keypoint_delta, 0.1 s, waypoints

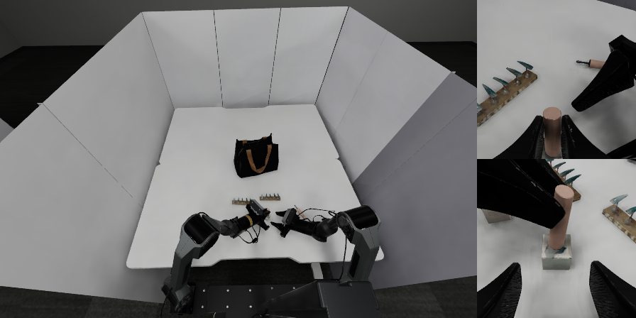R 171 913 359, -72 52 46, 53 -1 85, 51. L 125 886 382, 72 46 52, 60 -4 -80, 13. Camera 963, -1 78 63, 100 2 0

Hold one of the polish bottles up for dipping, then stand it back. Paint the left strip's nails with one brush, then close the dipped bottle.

R507499510515504529511510496 L500499500513502483484504519
